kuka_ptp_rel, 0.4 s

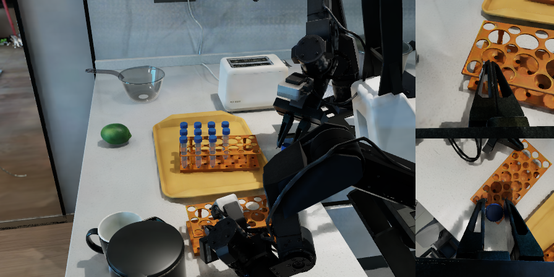R joints 64 109 -61 -11 -23 1, 263 51 218, 46 48 -75, 73 -68 1, 20. L joints -9 140 -52 -69 -52 34, 428 119 67, 38 -88 -30, -92 -38 -3, 0. Camera 491 745 658, -8 -85 -51, -100 10 0

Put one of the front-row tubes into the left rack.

R: PTP_REL {A1 1.29, A2 5.94, A3 -0.59, A4 -5.23, A5 -0.26, A6 0.26}
R: GRIP(9.4)
L: PTP_REL {A1 0.05, A2 0.08, A3 -0.28, A4 0.47, A5 -0.19, A6 0.35}
